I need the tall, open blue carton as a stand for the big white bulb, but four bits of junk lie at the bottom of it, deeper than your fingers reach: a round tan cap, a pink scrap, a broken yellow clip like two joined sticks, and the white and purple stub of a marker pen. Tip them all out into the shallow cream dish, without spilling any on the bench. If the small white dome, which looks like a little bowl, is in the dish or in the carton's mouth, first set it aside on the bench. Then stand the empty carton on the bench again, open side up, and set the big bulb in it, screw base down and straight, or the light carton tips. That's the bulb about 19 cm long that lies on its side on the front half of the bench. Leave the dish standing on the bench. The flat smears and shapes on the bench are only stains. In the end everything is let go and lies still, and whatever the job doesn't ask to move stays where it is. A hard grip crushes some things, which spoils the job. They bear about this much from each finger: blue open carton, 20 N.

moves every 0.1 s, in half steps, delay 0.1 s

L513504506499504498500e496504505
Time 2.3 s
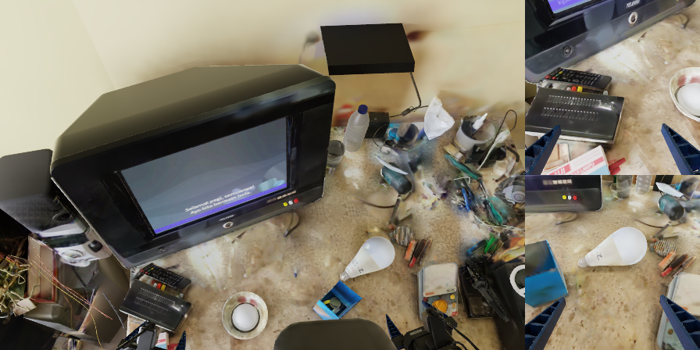C560 R591778307474556579594497533101e590722190 L435781294517558580597502478101e450726183

L550512521497516495500e484516519
L599524535490532492500e467532541
L634530542486546492500e454544563
L649534540482554497500e448548583
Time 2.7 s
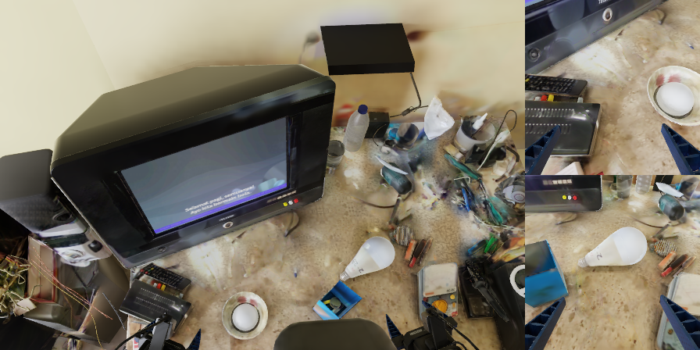C560 R591778307474556579594497533101e590722190 L452786299535563570591495459101e445730190

L641536527480556505500e445546597
L621536513479558515500e446538603
L586536503478552525500e449528609
L550532502482544532500e455518603
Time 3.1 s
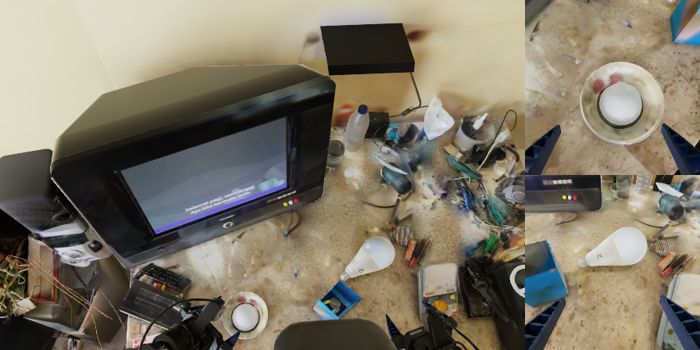C560 R591778307474556579594497533101e590722190 L476795301550577541570493429101e435738208

L520528502488534533500e464508590
L500520504492524529500e473502571
L496510505495514519500e485500544
L498504504498506508500e494500520
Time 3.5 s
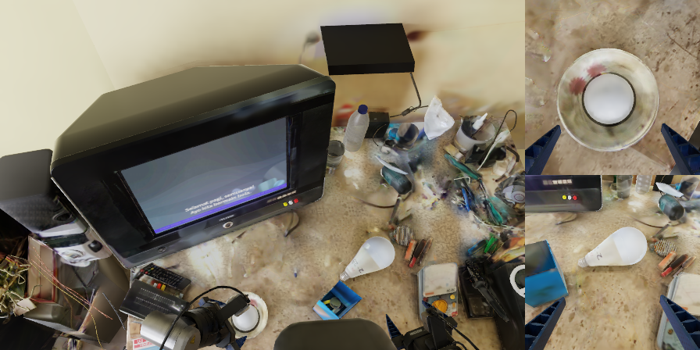C560 R591778307474556579594497533101e590722190 L478799302539588527557500418101e430739222

hold
hold
hold
hold
L504508502500500500476
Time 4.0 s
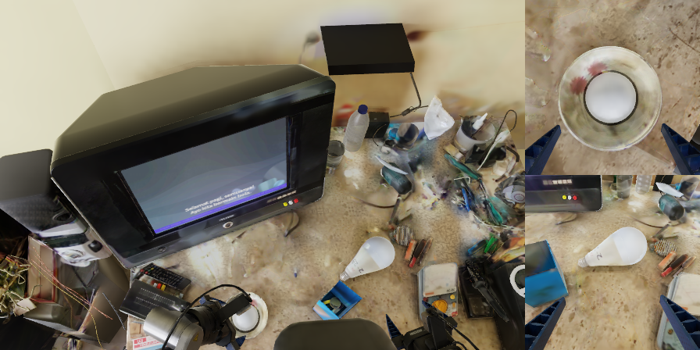C560 R591778307474556579594497533101e590722190 L478799302539588526556500417101e429739225

L506516506500500500476
L510518508500500500487e488496515
L510516508e484492517
L506514506
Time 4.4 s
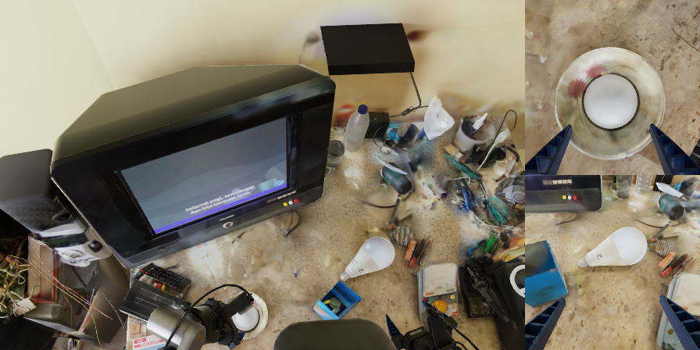C560 R591778307474556579594497533101e590722190 L479802303539588526556500417078e428739226

L506512506
L505510504
L507508503e492496510
L505510504e488494512
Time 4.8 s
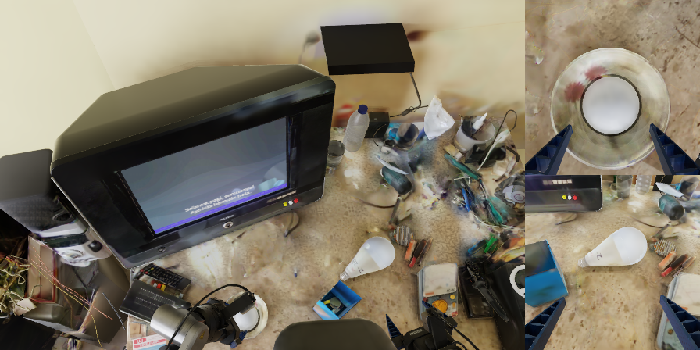C560 R591778307474556579594497533101e590722190 L480805304539588526556500417078e428739228

L503510505
L505508504
L505506504
L505506504
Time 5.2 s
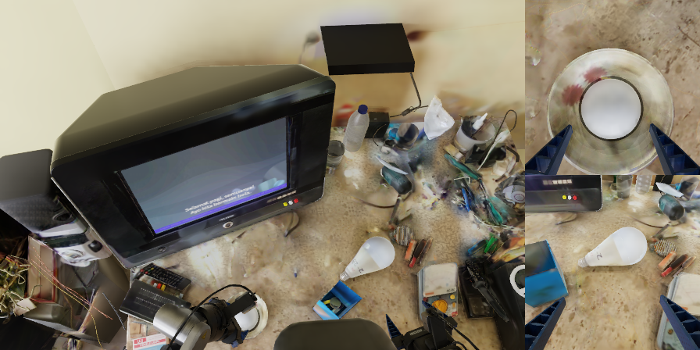C560 R591778307474556579594497533101e590722190 L481806304539588526556500417078e427739229

L505506504
L505508504
L505508504e494496506
L504506502e493496507
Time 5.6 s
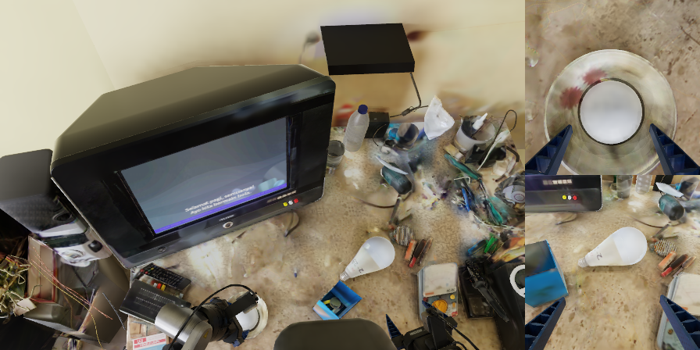C560 R591778307474556579594497533101e590722190 L482808305539588526556500417078e427739230

L504506502
L504508502
L505508504
L505506504
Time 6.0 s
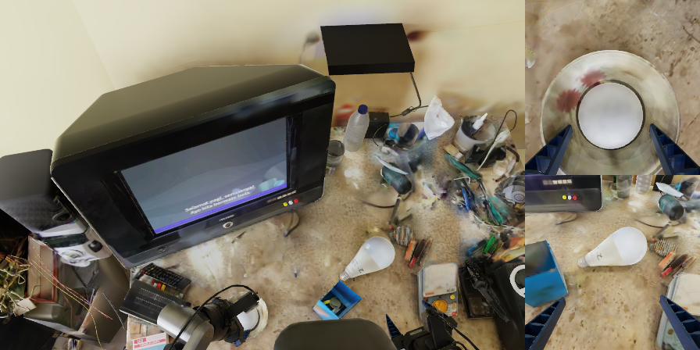C560 R591778307474556579594497533101e590722190 L482809305539589526556500417078e427739231

L504502502
hold
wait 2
L502502503
L504506502
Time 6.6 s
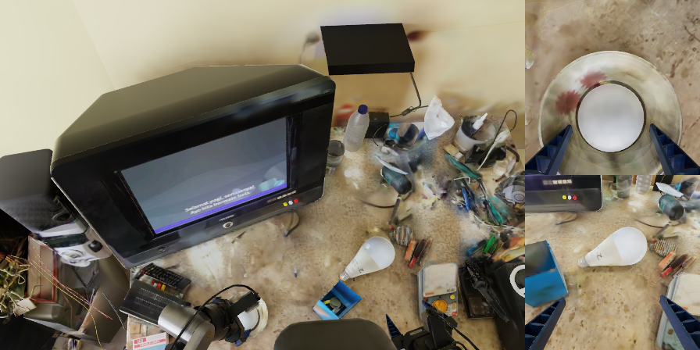C560 R591778307474556579594497533101e590722190 L483810306539588526556500417078e428739231

L504508502
L504506502
L502504503
L502506503
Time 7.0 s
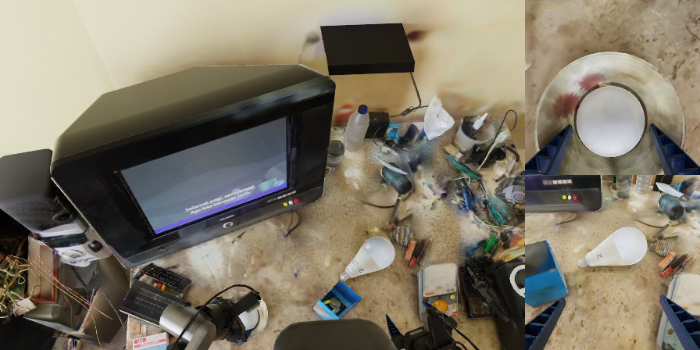C560 R591778307474556579594497533101e590722190 L483811306539588526556500417078e428739231

L504506502
L504504502
L504506502
L504508502
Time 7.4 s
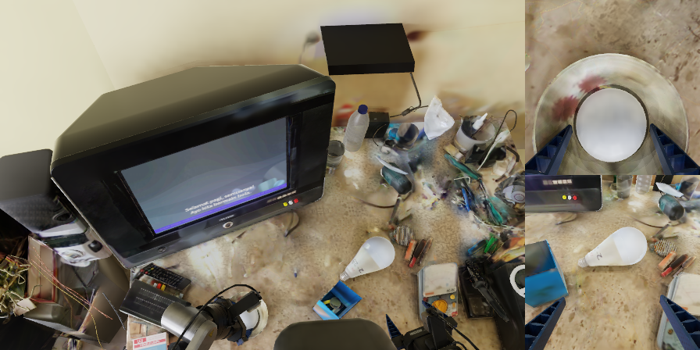C560 R591778307474556579594497533101e590722190 L484812307539588526556500417078e429740232

L504508502
L500508500
L500500500
L500500500
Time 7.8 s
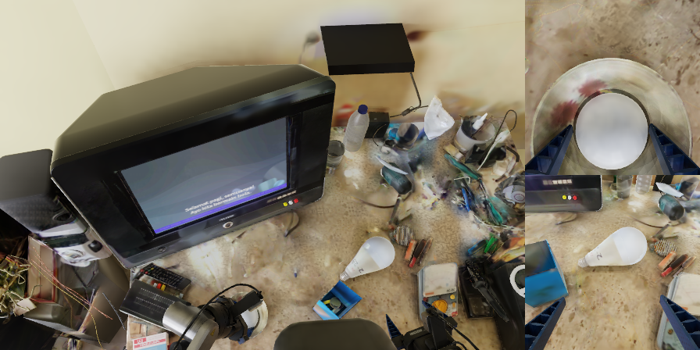C560 R591778307474556579594497533101e590722190 L485813307539588526556500417077e430740232

hold
hold
hold
hold
L500500500502500499488
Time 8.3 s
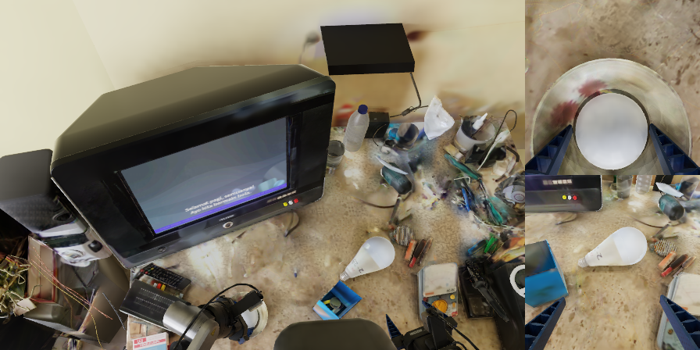C560 R591778307474556579594497533101e590722190 L485813307539588526556500417077e430740232

L500500500502500499488
L499500498500500500493
hold
hold
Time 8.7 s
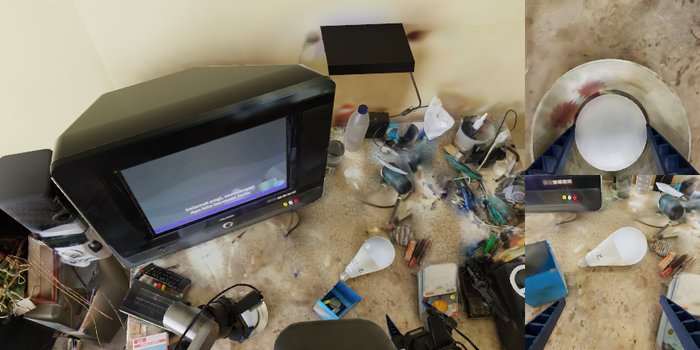C560 R591778307474556579594497533101e590722190 L485813307539588527556500417069e430740232

hold
L500500500500500500507
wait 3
L500486500
L500470500
L499450503
L501440502
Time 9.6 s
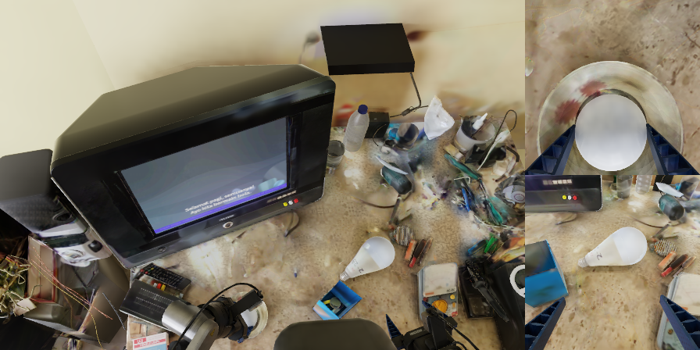C560 R591778307474556579594497533101e590722190 L484808307539588526556500417069e428739233

L503446505
L503456505
L500476504e481488511
L499490503e485490509
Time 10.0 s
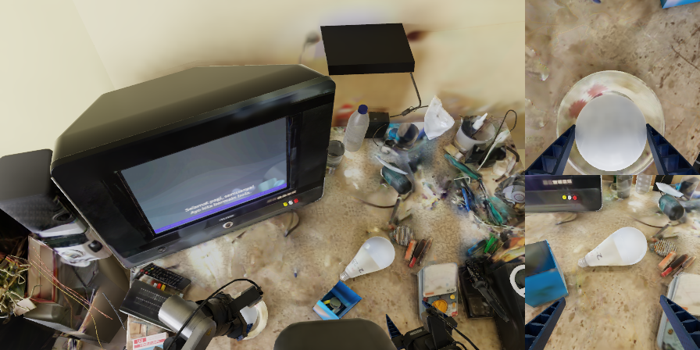C560 R591778307474556579594497533101e590722190 L484799307539588527556500417069e426738234

hold
L504498500
L504498500
L504498500
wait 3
L492494495500504500500
L482490490500506500500
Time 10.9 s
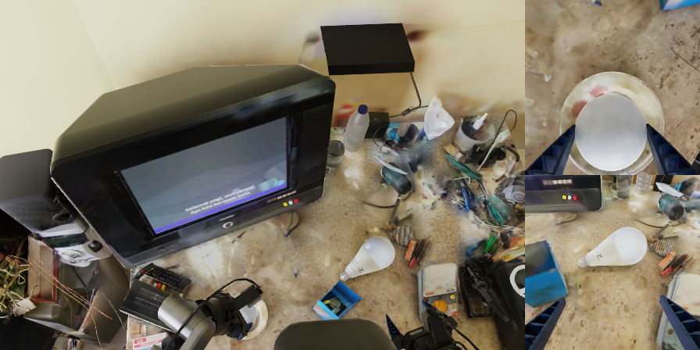C560 R591778307474556579594497533101e590722190 L485798307540588526555500416069e423736234

L470488490500506500500
L472488489500508500500e461470501
L480490494e464472506
L479494492501506502500
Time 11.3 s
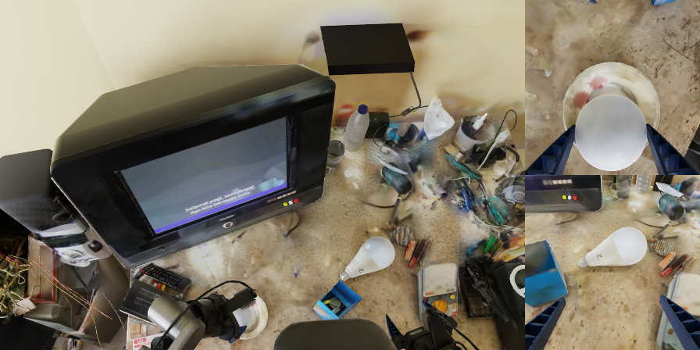C560 R591778307474556579594497533101e590722190 L480796305541588524551500414069e418732234

L477494489500508500500
L471494487498508501500
L469494488501506502500
L469494488501506502500
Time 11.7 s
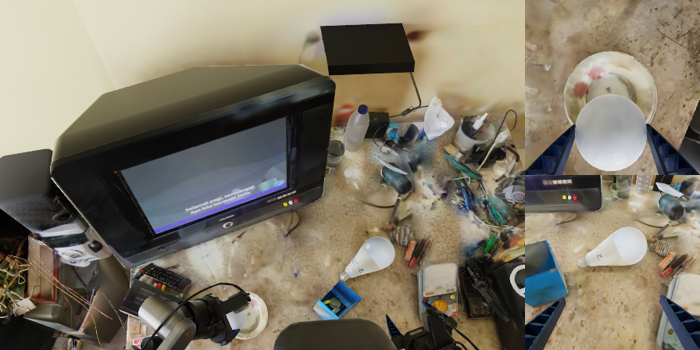C560 R591778307474556579594497533101e590722190 L476794302542588522546500411069e413728233

L470494486498508501500e471470494
L471492487500508500500e472468496
L473496491501506502500
L475504490499506503500
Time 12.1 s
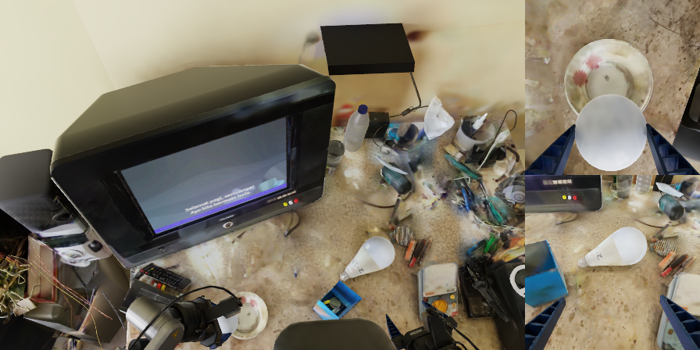C560 R591778307474556579594497533101e590722190 L470793300543588519541500409069e409723231

L475510490500508500500
L471514487500506500500
L470514486498506501500
L471514487498506501500
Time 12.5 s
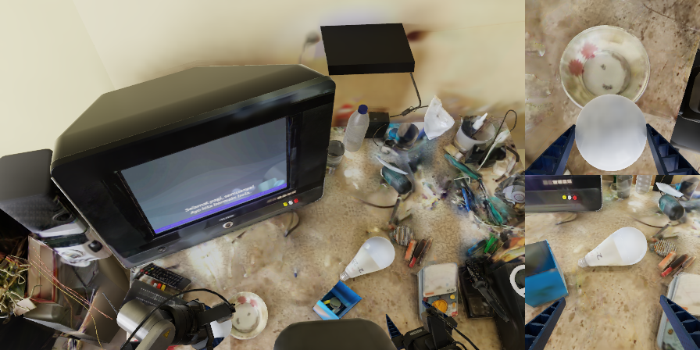C560 R591778307474556579594497533101e590722190 L466795297545588517535500406069e407721229

L469514488501506502500
L471514487501506502500
L475512490498504501500
L479516492498504501500
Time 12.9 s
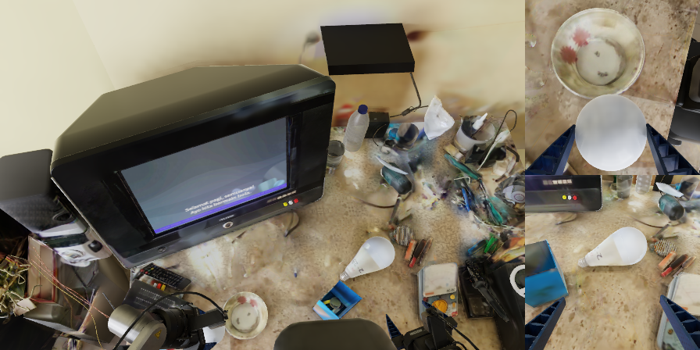C560 R591778307474556579594497533101e590722190 L462797295545588515530500405069e405719228

L480522494
L483526492498504501500
L485526491
L487522494500504500500
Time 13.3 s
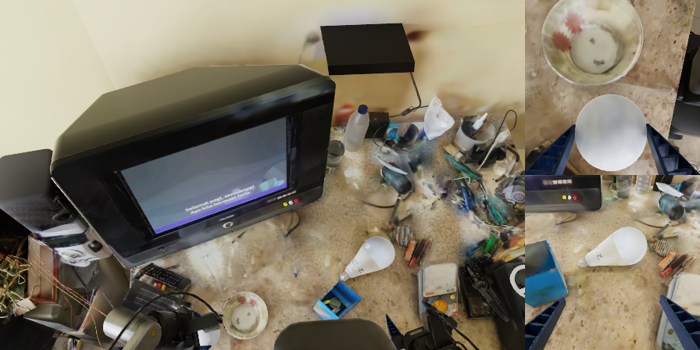C560 R591778307474556579594497533101e590722190 L458802294545588513527500404069e405719228

L487520494
L489518493
L490518492500502500500
L491516494
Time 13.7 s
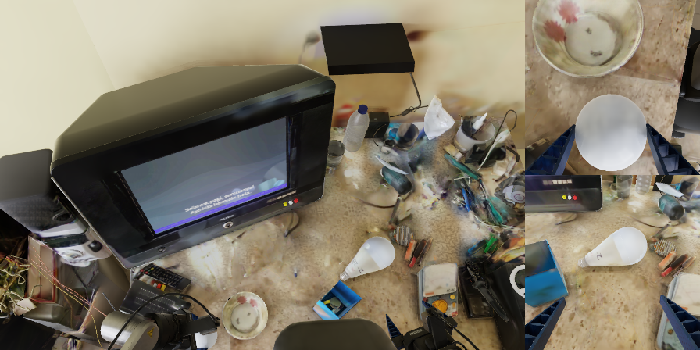C560 R591778307474556579594497533101e590722190 L456805293546588513525501403069e406719227

L491514494497502499500
L495514496
L497512499
L500512500
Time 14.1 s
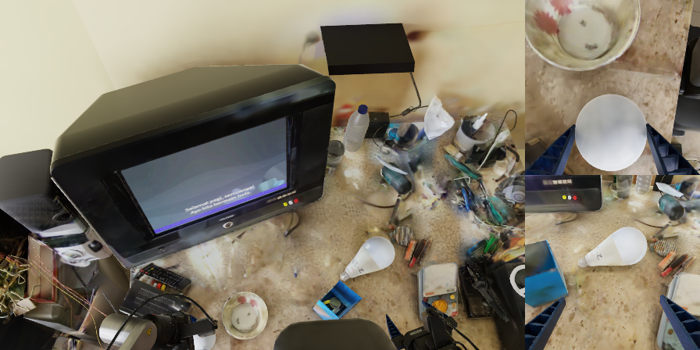C560 R591778307474556579594497533101e590722190 L456808292546588511524500403069e406720227

L498512501
L497510499
L497510499
L497510499
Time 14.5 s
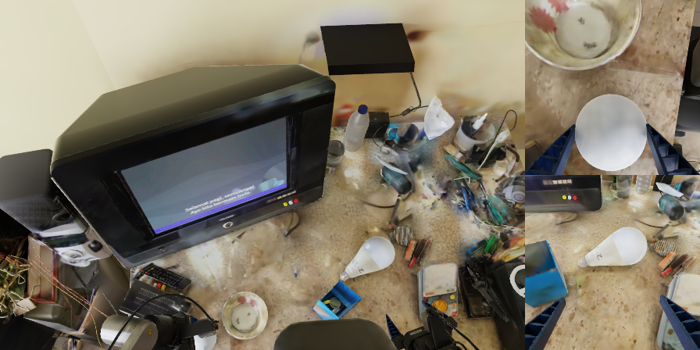C560 R591778307474556579594497533101e590722190 L456809292546588511524500403069e407721228

L497510499
L497510502
L498510501
L498510501
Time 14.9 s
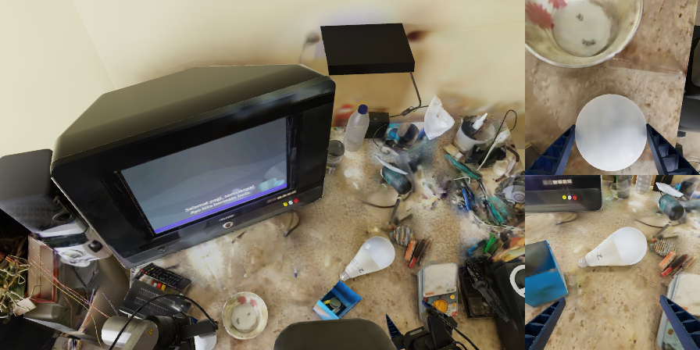C560 R591778307474556579594497533101e590722190 L456811292546588511524500403069e408722228

L497510499
L496510500
L497510499
L498506501
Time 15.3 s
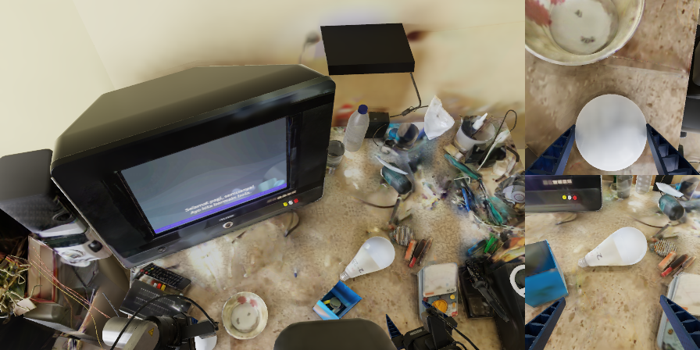C560 R591778307474556579594497533101e590722190 L455813292546588511524500403069e408722228

hold
hold
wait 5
L500500500501500502533
L500500500501500502533
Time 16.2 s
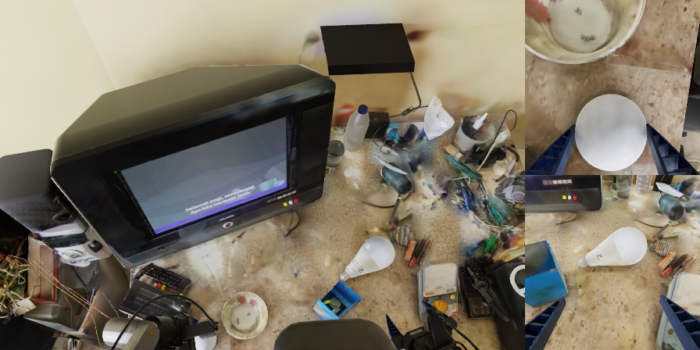C560 R591778307474556579594497533101e590722190 L455813292545588511524500403080e408723228

L502498499500500500521
hold
hold
hold
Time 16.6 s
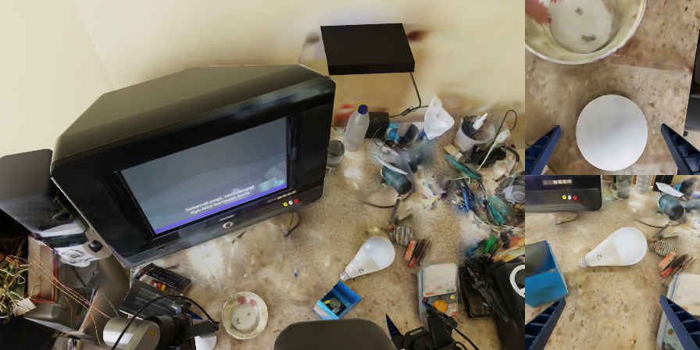C560 R591778307474556579594497533101e590722190 L455813292546588511524500403101e407721228

hold
L492476498
L484454496
L477442497
L478442495
L487466498
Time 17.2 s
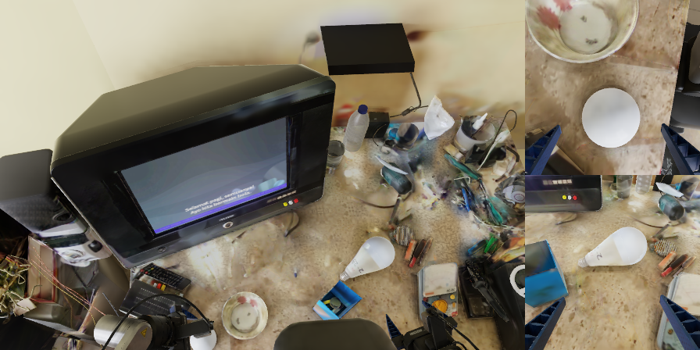C560 R591778307474556579594497533101e590722190 L452802291546588511524500403101e404717226

L496490500
hold
hold
R497506499e501502502
R490518495498494501500e501506506
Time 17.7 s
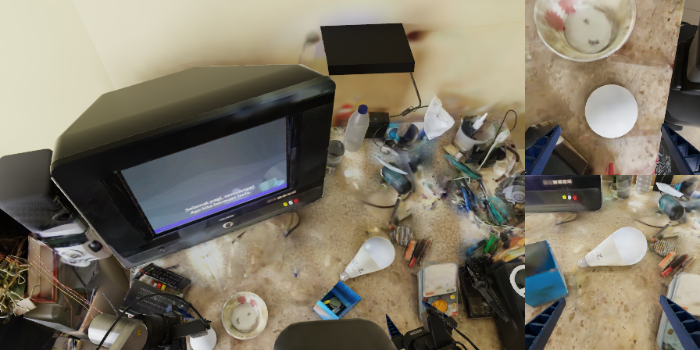C560 R591778307474556579594496533101e590722191 L451801291545588511524500403101e403715226

R478538490496488505500e503512512
R467550488495482508500e505518520
R456558485496478509500e507522524
R450560484498474513500e508524528
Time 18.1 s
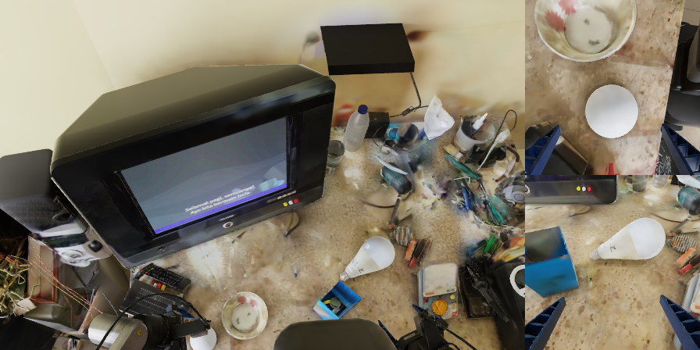C560 R585787304463557574589501545101e590725194 L451801291545588511524500403101e403715226

R446556484501474513500e508526533
R445548487506474513500e508524533
R443540488509474515500e508524535
R450530491511478514500e508524535
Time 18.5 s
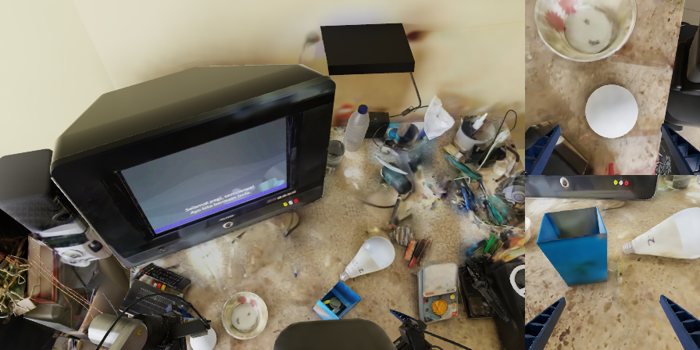C560 R573797301444549567578506562101e592729200 L451801291545588511524500403101e403715226

R457522496513482513500e505520532
R463514497515486512500e506518529
R474508500512490509500e504514526
R481506500510492505500e503510520
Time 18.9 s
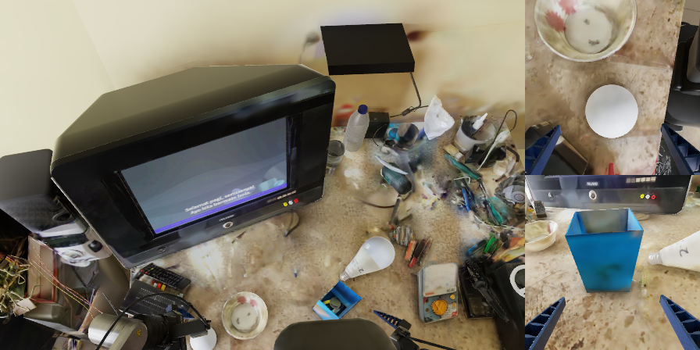C560 R566800300433537565571506570101e593733205 L451801291545588511524500403101e403715226

R489502502508496505500e504508514
R496502500e501504506
hold
hold
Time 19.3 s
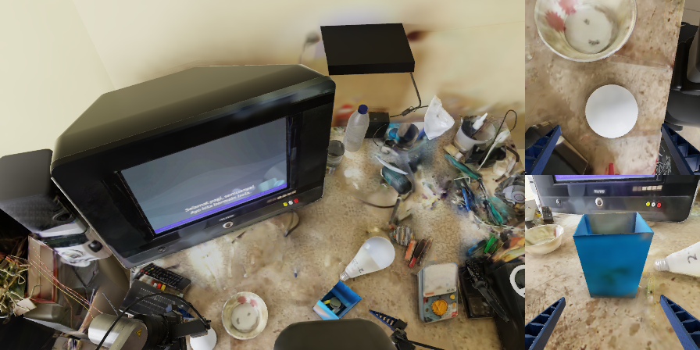C560 R564800300432534565570505571101e593734207 L451801291545588511524500403101e403715226

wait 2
R493506507
R484510517
R478510521500498500500
R478508521
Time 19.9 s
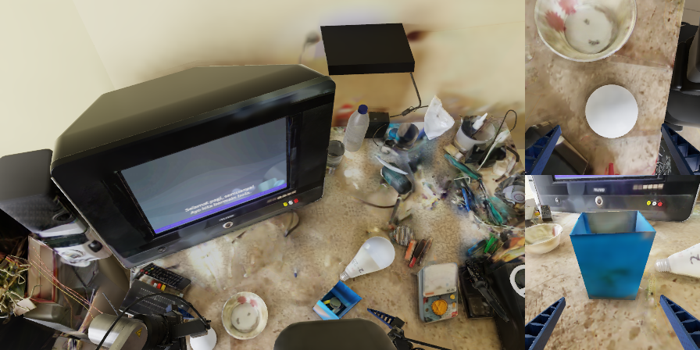C560 R562802303431534564569504572101e593735209 L451801291545588511524500403101e403715226

R485506514
R484506512e511502510
R482510516e513502513
R477512516
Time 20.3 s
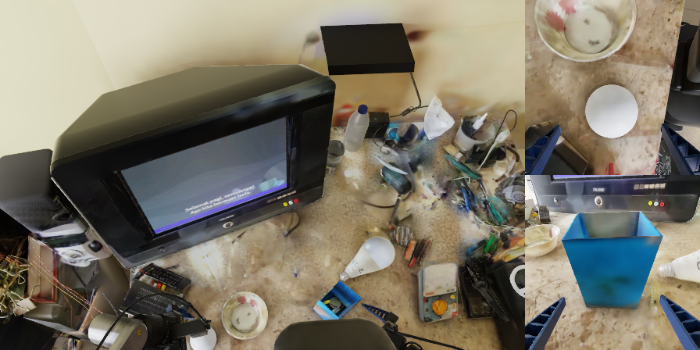C560 R559803306431534564569504572101e593736212 L451801291545588511524500403101e403715226

R480510517
R482508516
R482506516
R482506513
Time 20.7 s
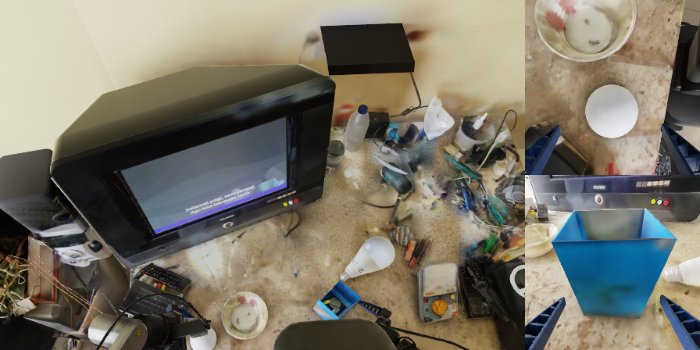C560 R556805309431534564569504572101e593738214 L451801291545588511524500403101e403715226

R484506512
R486506511e510502513
R487506510e513500513
R492506502
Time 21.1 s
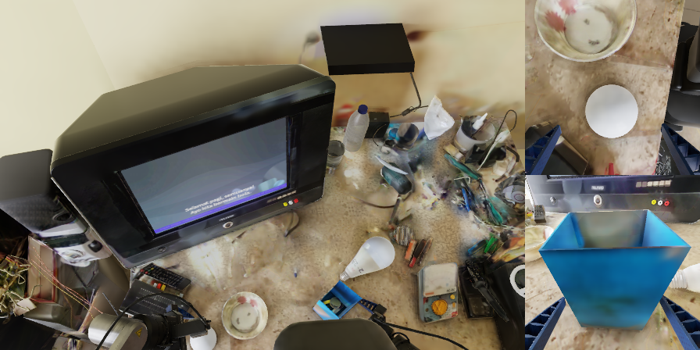C560 R553806311431534564569504572101e593738216 L451801291545588511524500403101e403715226

R495504503
R494504506
R493504507
R493504507
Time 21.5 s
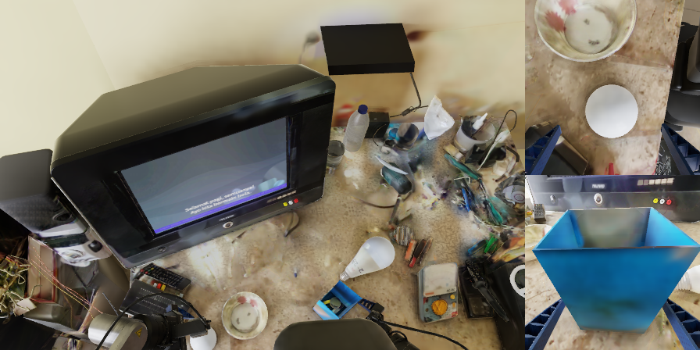C560 R552807312431534564569504572101e593739217 L451801291545588511524500403101e403715226

R491502505
R491502505
R490502506
R491504508e508500509
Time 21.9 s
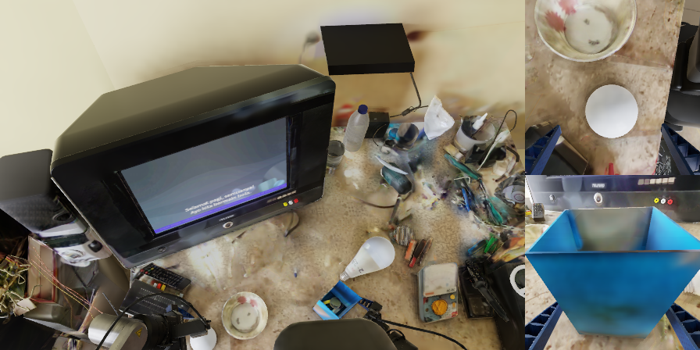C560 R551807313431534564569504572101e593739218 L451801291545588511524500403101e403715226

R491504505e509500511
R492504502
R493504504
R494504506
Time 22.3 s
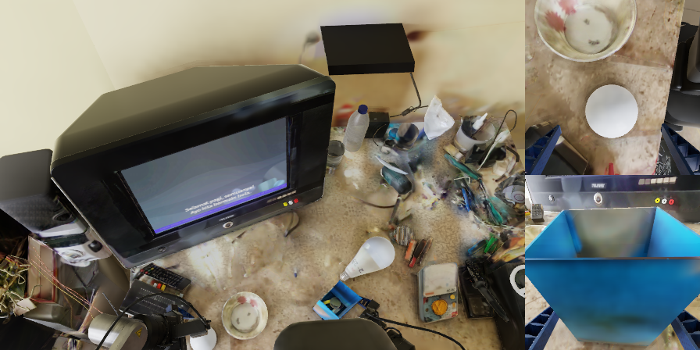C560 R549808314431534564569505572101e594739220 L451801291545588511524500403101e403715226

R494504506
R493502504
R496502500
hold
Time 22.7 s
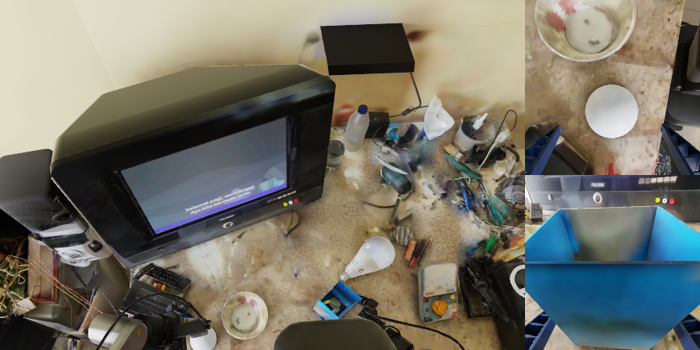C560 R549808315431534564569504572101e594740221 L451801291545588511524500403101e403715226

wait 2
R497500499500498500495
R498500501500498500495
R500500500500500500490
R502500499500500500490
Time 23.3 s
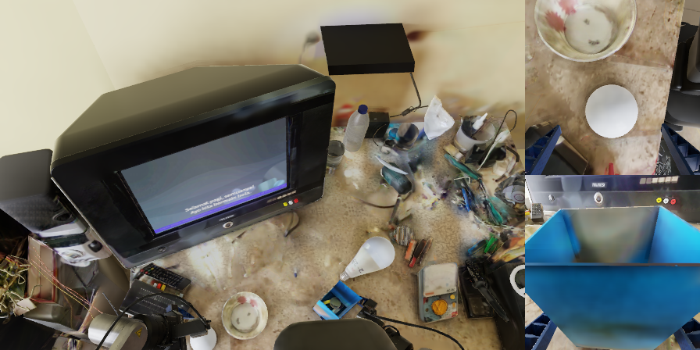C560 R548808315431534564569504573094e594740221 L451801291545588511524500403101e403715226

R500500500500500500490
R500500500500500500490
R500500500500500500490
R500500500500500500490
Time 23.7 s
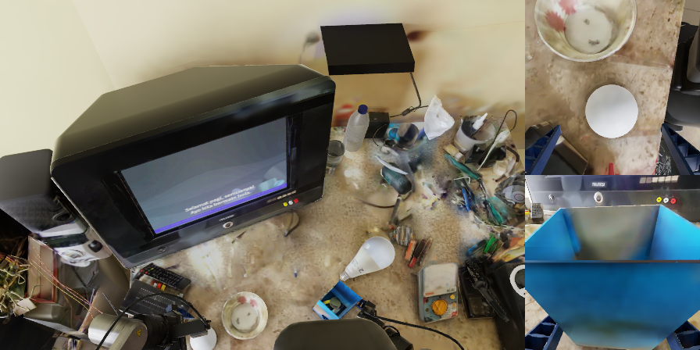C560 R548808315431534564569505573082e594740221 L451801291545588511524500403101e403715226

R500500500500500500490
R500500500500500500495
R500500500500500500495
R500500500500500500495
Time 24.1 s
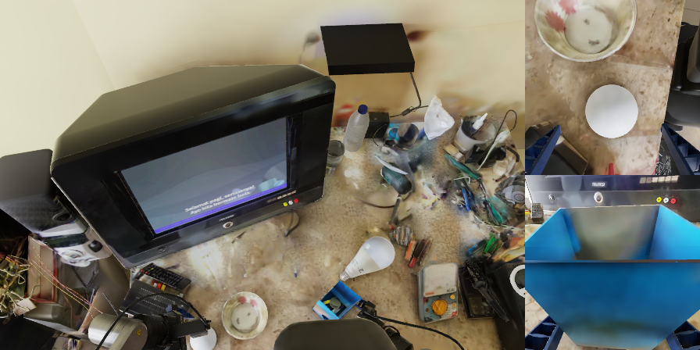C560 R548808315431534564569505573082e594739220 L451801291545588511524500403101e403715226

R500500500500500500505
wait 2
R500474500
R500450500
R500418500
R499398498
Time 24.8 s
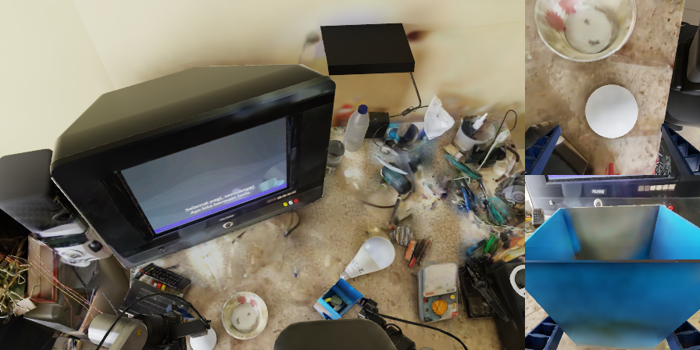C560 R549799316431534564569506572082e598736217 L451801291545588511524500403101e403715226

R498408497
R498430492
R499464494
R498488497
